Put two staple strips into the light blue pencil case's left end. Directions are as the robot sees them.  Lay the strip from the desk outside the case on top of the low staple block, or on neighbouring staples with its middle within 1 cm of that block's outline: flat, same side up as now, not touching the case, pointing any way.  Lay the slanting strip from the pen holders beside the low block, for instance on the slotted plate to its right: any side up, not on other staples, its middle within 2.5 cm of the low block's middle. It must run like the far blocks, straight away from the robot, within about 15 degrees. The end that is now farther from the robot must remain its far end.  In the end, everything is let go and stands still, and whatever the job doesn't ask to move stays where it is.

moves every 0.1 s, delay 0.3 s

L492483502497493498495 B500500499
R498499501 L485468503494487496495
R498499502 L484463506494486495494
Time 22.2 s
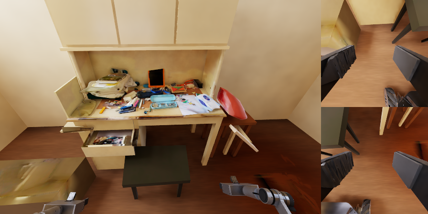C535 R599706341499586550600501500072e603632232 L386714326499586551600502499072e385629218 E500534

L484462505493485496495e486502521
L484461507494485496494e485501525
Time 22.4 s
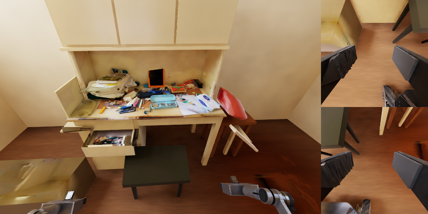C535 R599706341499586550600501500072e603632232 L383710326497588548600500507069e385630219 E500534

L483461507494486496494
L483461507494485495493
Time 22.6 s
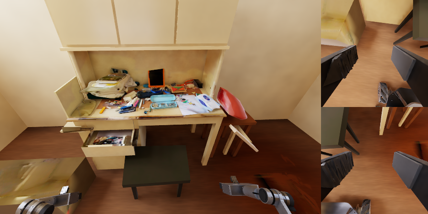C535 R599706341499586550600501500072e603632232 L379702327494590542598497519065e384630223 E500534

L484461508495486495495
L483460508494486495494
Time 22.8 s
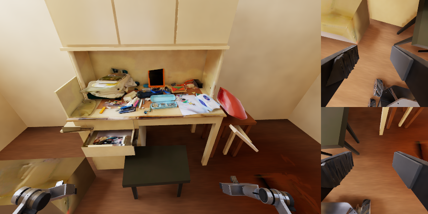C535 R599706341499586550600501500072e603632232 L375693328492593537595496530060e381631229 E500534

L484461508494485496495
L484460509494485496494
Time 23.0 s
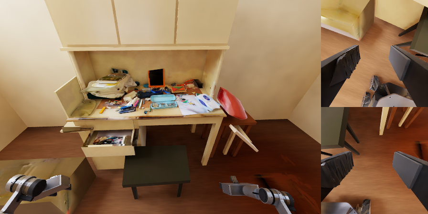C535 R599706341499586550600501500072e603632232 L371685329492595531591494542056e379631237 E500535

L484460508494486495494
L484461508494485495493
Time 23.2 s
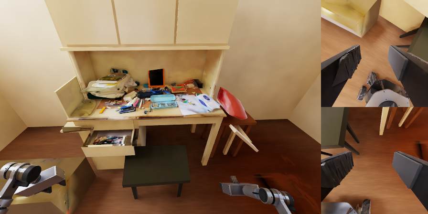C535 R599706341499586550600501500072e603632232 L367677330492597525585494552052e378631245 E500535

L483461507494485496495
L483460508494485496494
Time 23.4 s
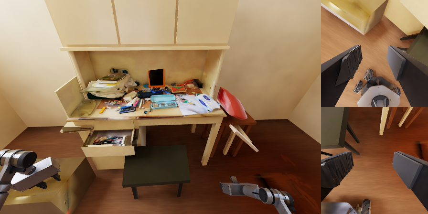C535 R599706341499586550600501500072e603632232 L363668331492598519578494562047e377629255 E500535

L484462508494486495495
L483461507494486495493
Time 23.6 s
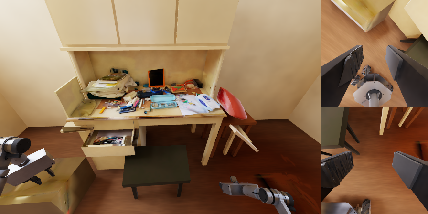C535 R599706341499586550600501500072e603632232 L359660332494599513570495571043e375626265 E500535

L483461507494485496494
L492479505497492498500
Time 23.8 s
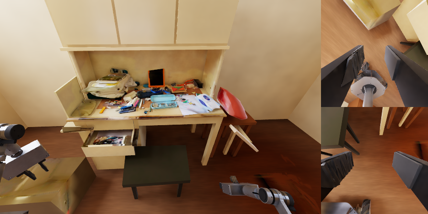C535 R599706341499586550600501500072e603632232 L355652334496600507561497579039e373621275 E500535

L499494502
hold
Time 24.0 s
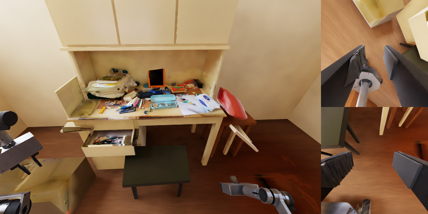C535 R599706341499586550600501500072e603632232 L351644335499600502551499586034e371615283 E500535

hold
hold
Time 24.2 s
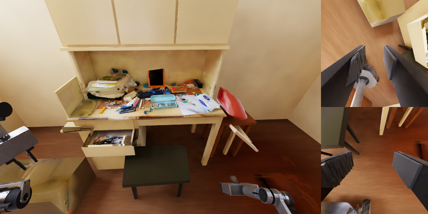C535 R599706341499586550600501500072e603632232 L349640336499600501546499589033e370612287 E500535

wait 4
B505499495
B510499490
B515498486
B518497484
B519496483
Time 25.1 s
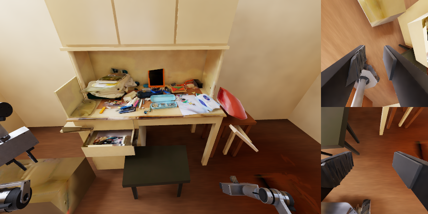C535 R599706341499586550600501500072e603632232 L349640336500600501547500588033e370612288 E500535

B518496482
B518496482
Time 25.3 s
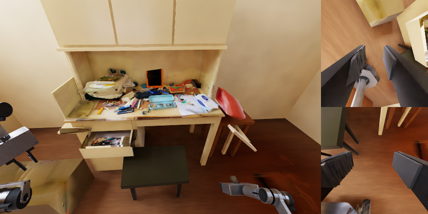C535 R600708343500586550600501499072e604634233 L350642338500600501547500588033e371614289 E500535

B518496482
B518496482
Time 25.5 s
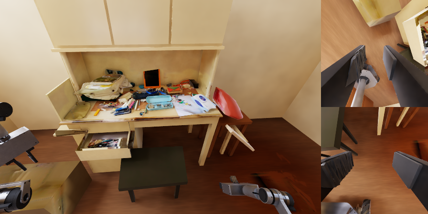C535 R595704344500586550600501499072e599630234 L346638340500600501548500588033e366610291 E500535

B519496483
B519496483
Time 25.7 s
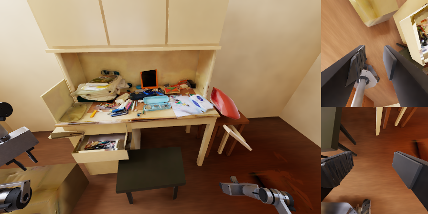C535 R598709344500586550600501499072e602635235 L348643339500600501547500588033e368615291 E500535

B519495483
B519495482
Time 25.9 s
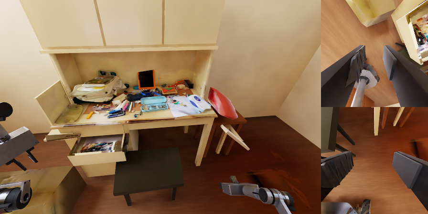C534 R600706345499586550600501500072e605632236 L350640337500600501546500589033e371612289 E500535

B519495482
B519496482
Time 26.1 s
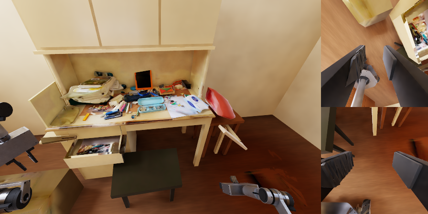C534 R601705343499586550600501500072e605631233 L351639337500600501547500588033e371611289 E500535

B519496482
B518496483
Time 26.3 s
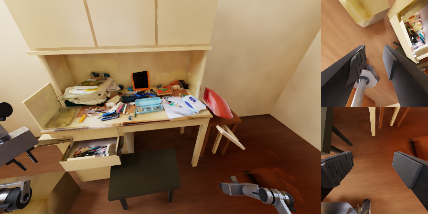C535 R599707342499586550600501501072e605633233 L350641334500600501546500589033e371613286 E500535

B518496483
B518496483
